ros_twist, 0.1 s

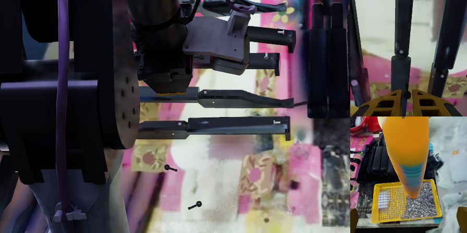R 191 -218 311, 83 0 -56, 0 -100 -1, 93. L 386 181 63, 2 1 -100, -100 -6 -3, 5. Camera -109 2 714, 55 22 -81, 12 -98 -18

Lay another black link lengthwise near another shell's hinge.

right_twist: {linear: {x: 0.000, y: 0.000, z: 0.000}, angular: {x: 0.00, y: 0.00, z: 0.00}}
right_gripper: {position: 0.093}
left_twist: {linear: {x: 0.024, y: 0.011, z: -0.014}, angular: {x: 0.00, y: 0.00, z: -0.15}}
left_gripper: {position: 0.002}
